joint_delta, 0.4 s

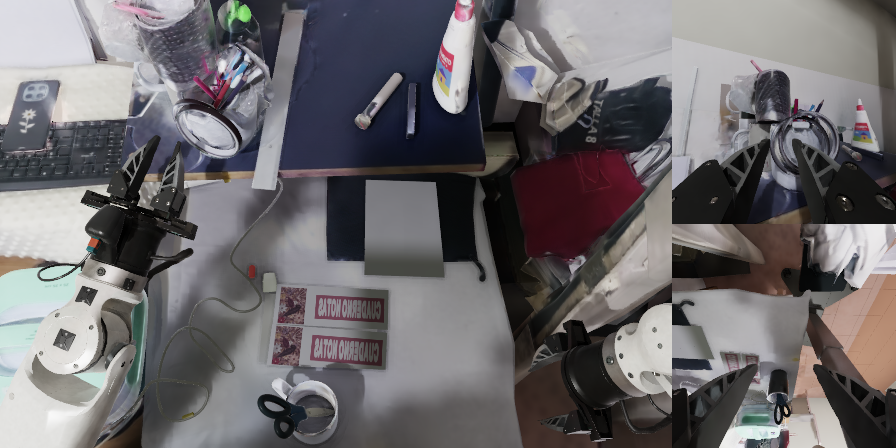R joints 86 -45 -108 -119 -123 10 -54, 279 -278 224, -3 37 -93, -100 -9 0, 70. L joints 86 -43 -90 -123 -51 10 8, 524 221 424, 92 -30 26, -31 -95 0, 27. Camera 102 -8 1051, 46 1 -89, 3 -100 0

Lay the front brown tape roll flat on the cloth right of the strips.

R501501500500499500500501 L492499506504501500501497
